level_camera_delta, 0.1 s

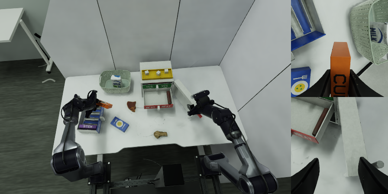R 240 807 396, -29 74 60, 90 0 43, 51. L -292 856 433, 22 83 51, 32 -55 77, 20. Camera 1038, -2 88 48, 100 2 0

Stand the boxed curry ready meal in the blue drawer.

R503500500501501499499 L430531514490472504480
